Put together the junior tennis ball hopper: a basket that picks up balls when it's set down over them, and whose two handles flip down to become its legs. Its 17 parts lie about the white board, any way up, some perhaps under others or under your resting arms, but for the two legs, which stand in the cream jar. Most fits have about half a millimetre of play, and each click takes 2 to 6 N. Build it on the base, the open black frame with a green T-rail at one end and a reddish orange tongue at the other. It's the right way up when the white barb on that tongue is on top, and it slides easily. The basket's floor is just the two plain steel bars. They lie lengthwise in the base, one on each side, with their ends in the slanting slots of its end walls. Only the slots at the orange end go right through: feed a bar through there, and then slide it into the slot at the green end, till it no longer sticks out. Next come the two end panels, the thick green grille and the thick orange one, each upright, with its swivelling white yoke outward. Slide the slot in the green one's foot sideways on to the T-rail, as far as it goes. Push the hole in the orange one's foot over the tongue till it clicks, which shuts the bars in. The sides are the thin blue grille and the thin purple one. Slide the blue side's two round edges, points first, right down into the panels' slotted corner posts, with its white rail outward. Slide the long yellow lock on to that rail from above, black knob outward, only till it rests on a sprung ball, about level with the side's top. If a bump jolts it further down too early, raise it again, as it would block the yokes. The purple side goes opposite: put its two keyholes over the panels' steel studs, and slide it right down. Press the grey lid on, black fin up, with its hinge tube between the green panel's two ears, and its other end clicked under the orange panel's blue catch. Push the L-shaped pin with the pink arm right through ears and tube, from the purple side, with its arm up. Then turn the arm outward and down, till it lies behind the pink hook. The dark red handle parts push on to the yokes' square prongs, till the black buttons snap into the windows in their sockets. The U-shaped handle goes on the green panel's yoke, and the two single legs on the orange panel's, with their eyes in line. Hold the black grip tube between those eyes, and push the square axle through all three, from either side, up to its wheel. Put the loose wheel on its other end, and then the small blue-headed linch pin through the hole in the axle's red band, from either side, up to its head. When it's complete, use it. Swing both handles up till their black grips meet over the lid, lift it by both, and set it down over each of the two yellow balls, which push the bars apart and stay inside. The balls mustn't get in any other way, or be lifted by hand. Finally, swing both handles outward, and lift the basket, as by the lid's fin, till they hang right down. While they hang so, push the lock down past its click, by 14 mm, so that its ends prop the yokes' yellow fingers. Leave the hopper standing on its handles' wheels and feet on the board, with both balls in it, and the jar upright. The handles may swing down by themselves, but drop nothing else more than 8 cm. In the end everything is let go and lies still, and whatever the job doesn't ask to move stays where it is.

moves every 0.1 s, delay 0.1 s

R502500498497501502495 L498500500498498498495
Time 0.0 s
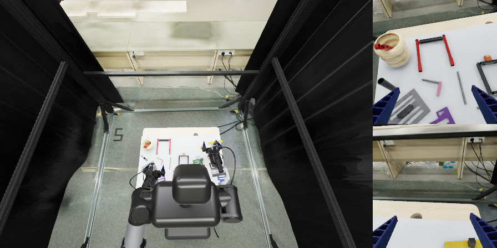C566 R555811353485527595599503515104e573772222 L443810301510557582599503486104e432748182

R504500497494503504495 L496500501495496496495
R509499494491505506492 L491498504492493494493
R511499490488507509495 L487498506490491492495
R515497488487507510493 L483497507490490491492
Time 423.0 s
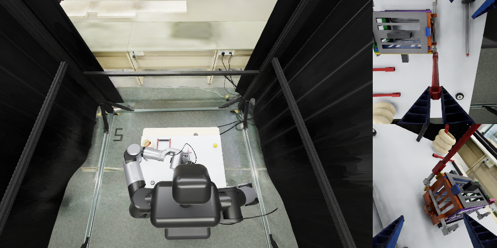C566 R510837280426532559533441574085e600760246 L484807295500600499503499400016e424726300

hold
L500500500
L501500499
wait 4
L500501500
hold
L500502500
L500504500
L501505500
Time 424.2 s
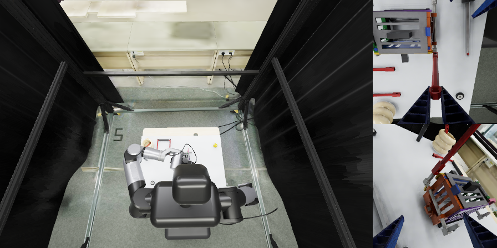C566 R510837280426532559533441574085e600760246 L484807295499600500502500400016e424726300

L501504500
L501505500
L500506500
L501506499
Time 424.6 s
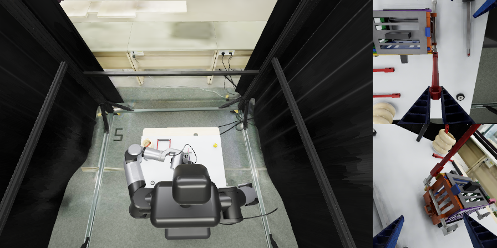C566 R510837280426532559533441574085e600760246 L484809295499600500502500400016e425727300

L501506499
L501505499
L501506499
L501506499
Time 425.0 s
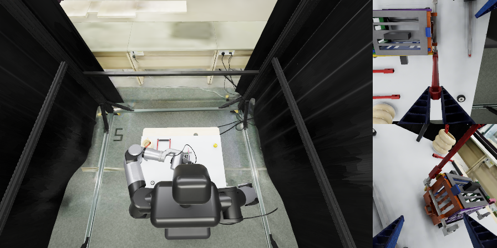C566 R510837280426532559533441574085e600760246 L484811295499600500502500400016e425728300

L501505498
L501505498
L501505498
L501505498
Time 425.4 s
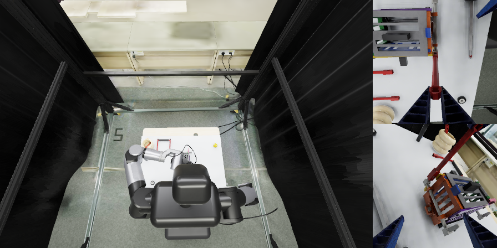C566 R510837280426532559533441574085e600760246 L484813295499600500502500400016e425729300

L501505499
L501505499
L501504498
L500504498
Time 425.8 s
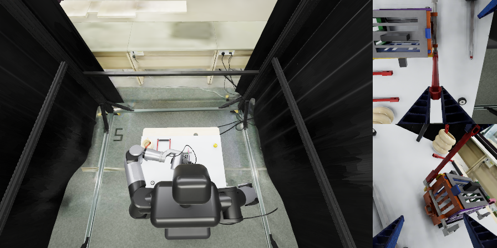C566 R510837280426532559533441574085e600760246 L484815295499600500502500400016e425730299

L500505498
L500500500
hold
hold
hold
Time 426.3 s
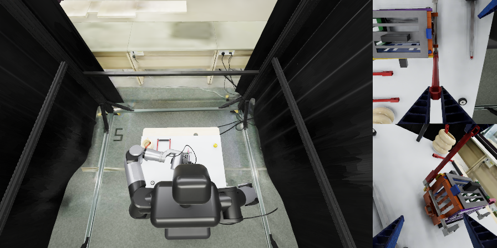C566 R510837280426532559533441574085e600760246 L484815295499600500502500400016e425730299

L500502499
L500503499
L500503499
L500503499
L500503499
L500503499
L500503499
L500503499
L500503499
L500503499
L500502499
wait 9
L500501499
L499500499
hold
hold
hold
hold
hold
L500501504496500500490
L500501510491500501490
L501503518487499501490
L501503520486499501490
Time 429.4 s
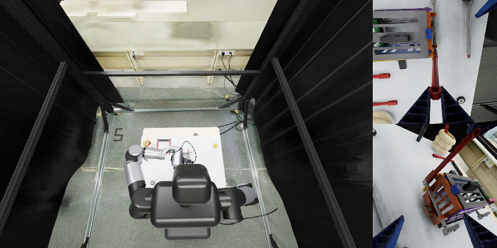C566 R510837280426532559533441574085e600760246 L484815297499599490501490401016e425729300

L500503514491498500490
L500503512493498500490
L501504512492499501490
L501504512492499501490
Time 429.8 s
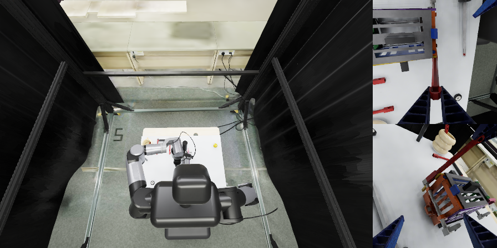C566 R510837280426532559533441574085e600760246 L484816303500597475502475403016e428730300

L500504510494499500490
L500503507
L501502506498500501490
L501503505496500501490
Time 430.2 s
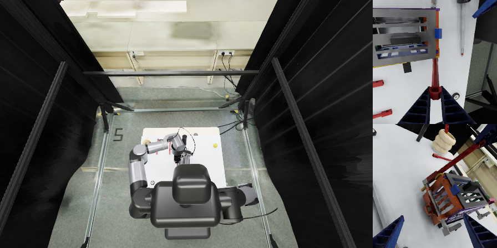C566 R510837280426532559533441574085e600760246 L484817306500594467502467406016e432731301

L500503506496500500490
L500503506496500500490
L500503506496500501490
L500502504
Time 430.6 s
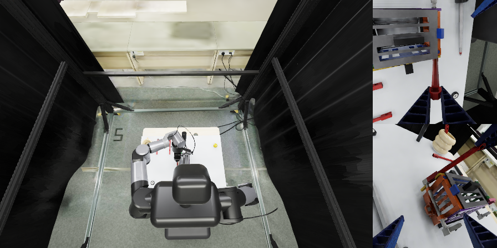C566 R510837280426532559533441574085e600760246 L484818308500592461502461408016e436732301

L500501502
hold
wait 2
L500501501501500500517
L500501501501500500517
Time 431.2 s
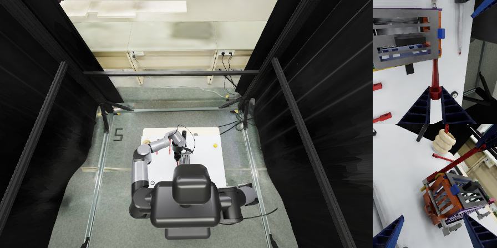C566 R510837280426532559533441574085e600760246 L484818308500592460502460408016e437732301

L500500501500500500514
hold
hold
hold
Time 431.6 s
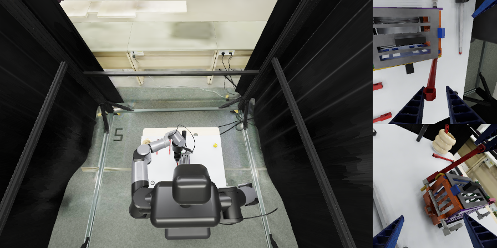C566 R510837280426532559533441574085e600760246 L484818308500592460502460408032e437732301

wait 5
L500495502
L500490504
L500483508
L500478511
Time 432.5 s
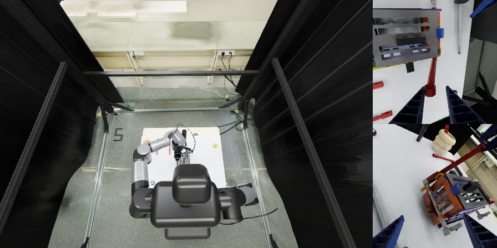C566 R510837280426532559533441574085e600760246 L484815309500592460502460408032e437731302

L493483513506500500500
L486490512510500499500
L476498510513501499500
L470504510515500499500e458487493
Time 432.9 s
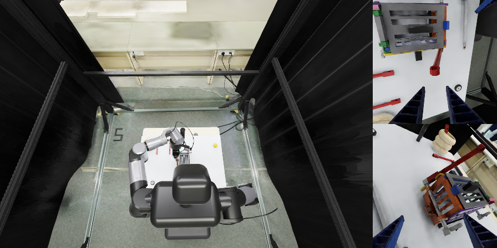C566 R510837280426532559533441574085e600760246 L481809314500594467502467406032e433726303

L473506506511500499500
L473505506509501499500
L469506508510501499500
L465507509511500500500
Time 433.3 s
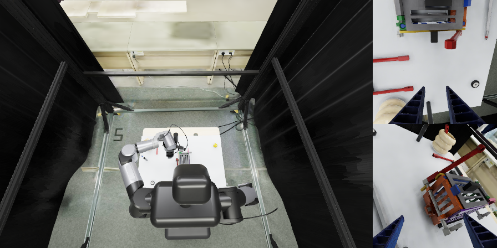C566 R510837280426532559533441574085e600760246 L468811319501599487502487401032e417722298

L478505504506500500500
L478505503506501499500
L471506508509501499500
L464507508509500500500
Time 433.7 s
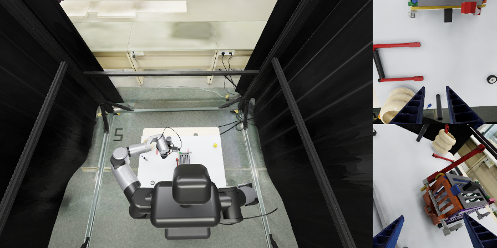C566 R510837280426532559533441574085e600760246 L457812322501600500502500400032e406720292

L478505504505500499500
L477505504505500499500
L471506509508500499500
L464507508509499500500
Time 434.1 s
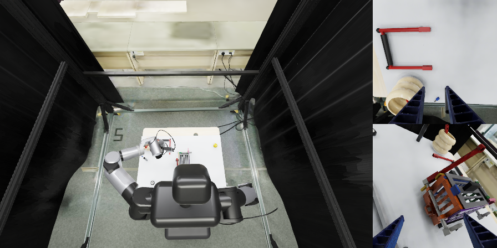C566 R510837280426532559533441574085e600760246 L445814326502599510502510401032e398717286

L478505503506500500500
L478505503506500500500
L471506508509500499500
L463507508510500499500
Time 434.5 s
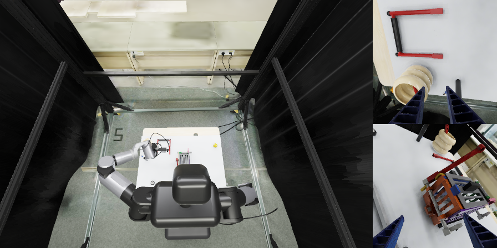C566 R510837280426532559533441574085e600760246 L434816329502597523502523403032e391715278

L477505503506500499500
L478505503507499500500
L475505507510500499500
L472506503509500499500
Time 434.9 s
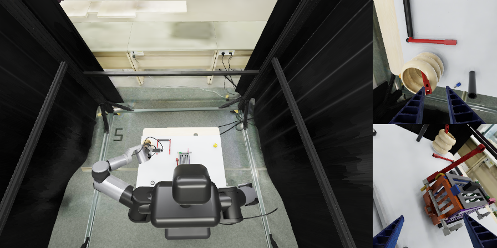C566 R510837280426532559533441574085e600760246 L423817333502593536502536407032e386714270

L480505502506500500500e492503484
L485506503506500500500
L488505505507500499500
L487506502506499500500
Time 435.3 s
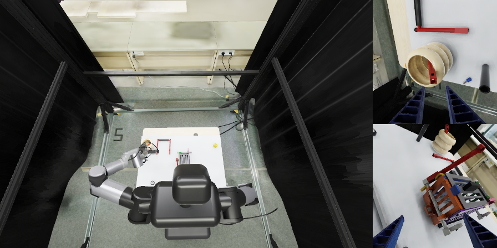C566 R510837280426532559533441574085e600760246 L416819335503589546502546411032e383715264

L490504502505499500500
L493504501503500499500
L495502500
L496503501
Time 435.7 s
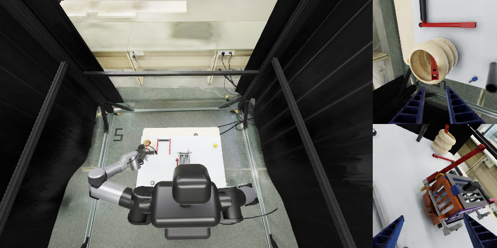C566 R510837280426532559533441574085e600760246 L413821336503586551502551414032e382716262

L499504502501500500500
L500505502
L499506502
L499505502
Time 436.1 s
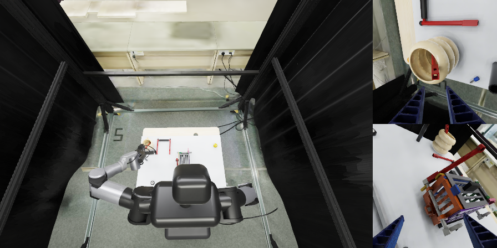C566 R510837280426532559533441574085e600760246 L412822337503585552503552415032e382717262

L500503500
hold
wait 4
L500502500501500500500
L500504502502499500500
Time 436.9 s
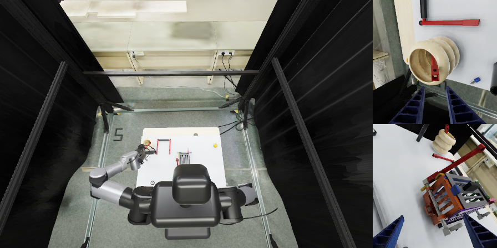C566 R510837280426532559533441574085e600760246 L411823337503585553502553415032e382718262

L500503502
L499503502
L499504503501498500500
L500505503
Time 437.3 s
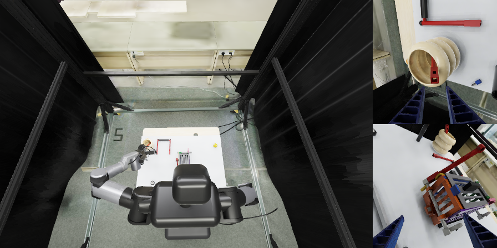C566 R510837280426532559533441574085e600760246 L412825338503584554503554416032e382720262

L500503502
L499502503501499499500
L499503503
L499504503
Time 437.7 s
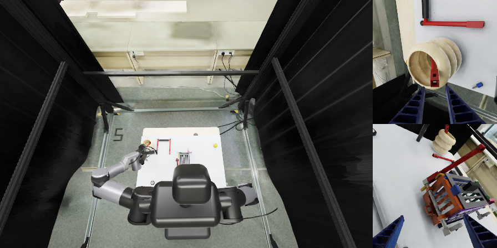C566 R510837280426532559533441574085e600760246 L412826339503584555505555416032e383722262

L500502503501499500500
L500502503
L500504503
L499504504
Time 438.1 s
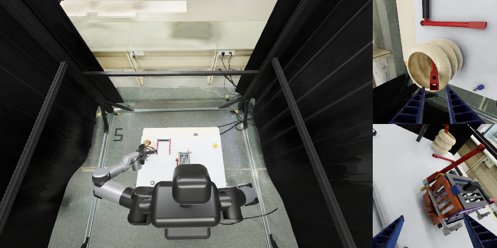C566 R510837280426532559533441574085e600760246 L412828340502583556506555417032e383724262

L500502502
L500502502
L500504503
L500504504
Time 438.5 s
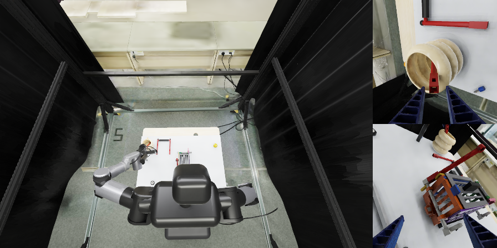C566 R510837280426532559533441574085e600760246 L412829341502583556506555417032e384725263

L500502503
L500502504
L500503504
L500503504
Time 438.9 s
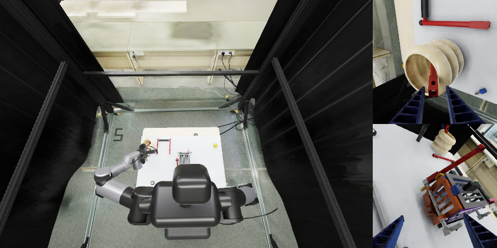C566 R510837280426532559533441574085e600760246 L412831342502583556506555417032e385726264

L500502503
L501502503
L501501503
L500500502
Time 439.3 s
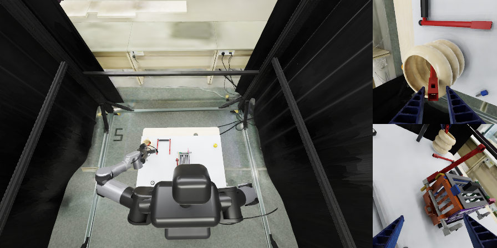C566 R510837280426532559533441574085e600760246 L412832342502583556506555417032e385728264

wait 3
L500499501
L500498502
L500498502
hold
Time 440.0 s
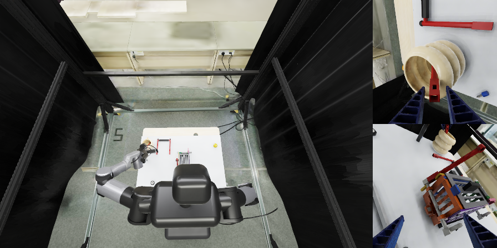C566 R510837280426532559533441574085e600760246 L412832343502583556506555417032e386728264

hold
hold
L499500500500500500468
L499500500500500500468
L500500500500500500482
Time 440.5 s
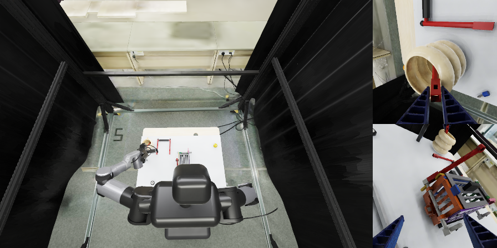C566 R510837280426532559533441574085e600760246 L412832343502583556506556417019e386727265

L500500500500500500489
L500500500500500500489
L500500500500500500489
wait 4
R500499501496501501490 L500495499
R501499502492502502490 L500490499
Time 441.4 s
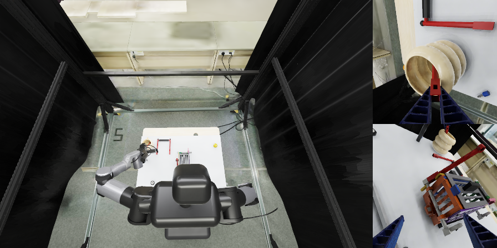C566 R509837280426533559534442575083e600760246 L412832343502583556506555417013e385727264

R502497505488504503483 L500482498
R501495506485506504487 L500476497
R500493507484506505482 L501474497
R501492508484506505488 L502474498
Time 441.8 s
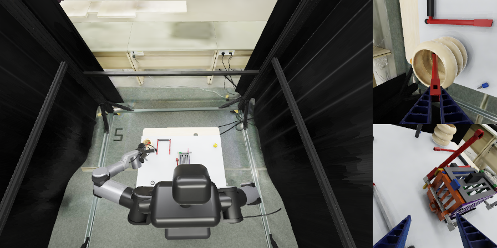C566 R510837281428542556541460582062e604757248 L411824342502583555506555417013e383721263

R502491510484506505483 L501474498
R501491509484505505488 L501473498
R501490511484505505482 L501473497
R501489511484506505488 L502474497
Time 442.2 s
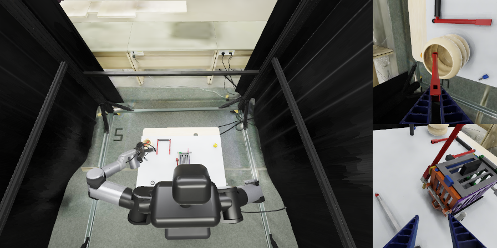C566 R511834283430551550550484585041e608751252 L411814340502583555506555417013e381713261

R501488512484506505493 L504476497501502499490
R501488512484505505500 L506478497502503498490
R501488514484505505500 L519486494505507496490
R501488514484506505500 L531493490508512494490
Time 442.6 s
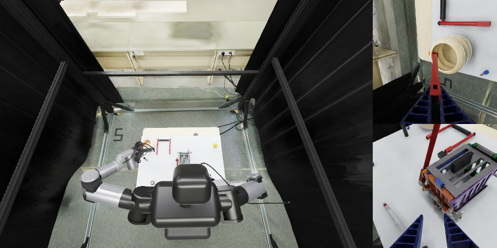C566 R511831287431559542558510581031e611745259 L413804339506581558504558418013e380706257

R502489512487505504500 L536500484507512494490
R502490509489503503500 L534501485505509495490
R502492508489503503500 L536500486505509495490
R502492509489504503500 L536499487505508495490
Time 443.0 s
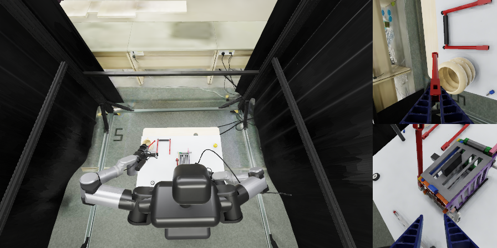C566 R512827291431563535562527574031e612738267 L425803336519575564497565424013e379707254

R502492509489504503500 L536500485504508495490
R502492509490503503500 L536500486504508496490
R502495507494502501500 L522500491502504497490
R503496507494502501500 L523499492503504497490
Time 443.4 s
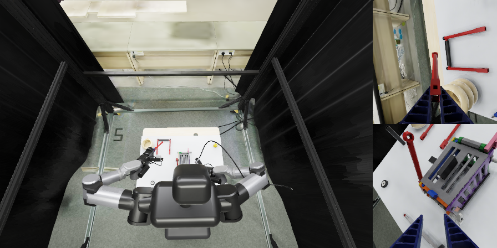C566 R512824294430566528565542564031e611731274 L440803331531568566492571430013e379713253

R503494507491503503500 L530498490504506497490
R504493511490504503500 L537500486504507496490
R503496507494503501500 L522500491503504498490e501516495
R503495507494502501500 L522500490502503497490
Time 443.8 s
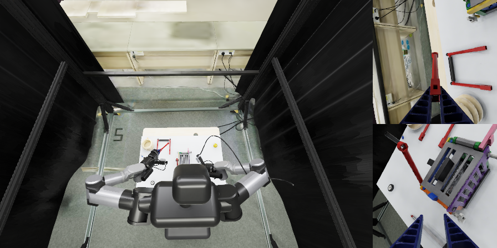C566 R513821297429567522566552555031e611726278 L451802328539563567489575435013e380719252

R503494507490503502500 L529498490503505496490
R504492512490504502500 L536498487504507496490
R503496508494502501500 L522500491502504498490
R503496507494502501500 L522500491502504497490
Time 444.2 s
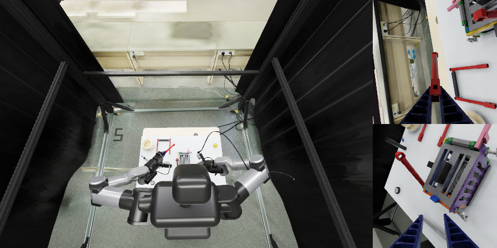C566 R513819299428567517566560545031e609721283 L463802324546558567488579440013e381727251

R503494507490504502500 L530499489504506496490
R503492510489504503500 L535500486504507496490
R502496507494502502500 L521500491502504498490
R502496508494502501500 L521500492503505497490
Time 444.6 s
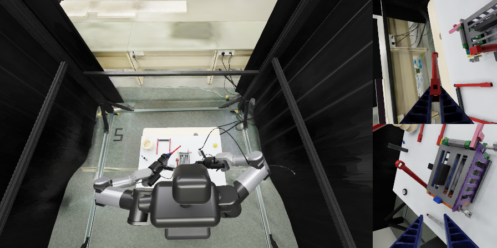C566 R513816302426567511566567534031e607716286 L473801321553553566487582445013e383733251

R502494507490503502500 L529499490505507496490
R503492511490503502500 L534500486505508496490
R503496507494502501500 L520500491503504498490
R503495508493503502500 L520500492503506496490
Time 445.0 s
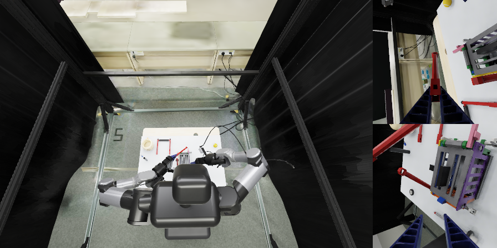C566 R514814305425566505565573522031e603712290 L485801317562546564485587452013e387741250

R502492508487505503500 L529499490506510495490
R503494510490504502500 L524501491505508496490e510520487
R503493511490503503500 L516501494504506496490e508516485
R503491511485505504500 L512500496505506496490
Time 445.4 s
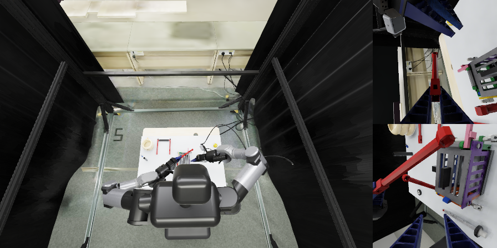C566 R514811307423563499563577506031e601710293 L495800314572537559485591460013e390747247

R504490515484506504500 L506501498503503498490
R504490514484506504500
R503491514484506504500
R503491513484506504500
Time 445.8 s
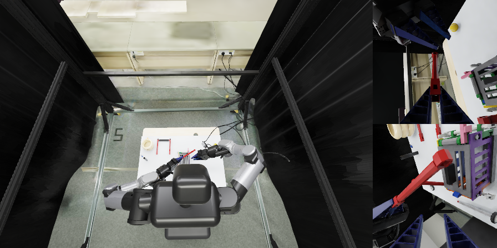C566 R515806312419557490558579481031e598712295 L498800313575534557486592464013e392750243

R503492511484506504500e497516500
R503493511484506504500e498519498
R502493511484506505500
R502493510484506505500
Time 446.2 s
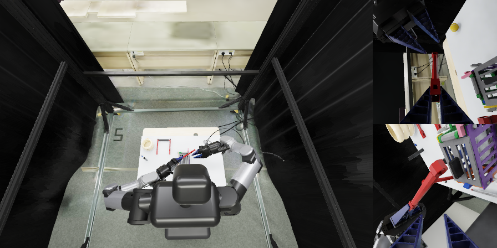C566 R516803315415549484551574456031e596718296 L498800313575533557486592464013e392750243

R503494509483506504500
R503495508483506504500
R503497507484506504500e497524495
R502498506483506504500e498526492
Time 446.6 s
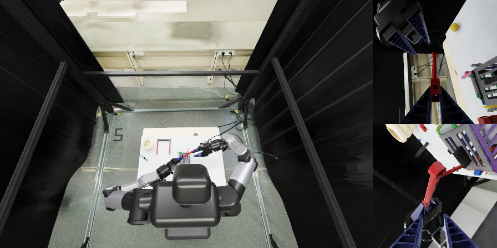C566 R516800318411540479543562435031e592724297 L498800313575533557486592464013e392750243

R496498506488506504500
R492502502494503502500
R492502500496502501500
R495500501
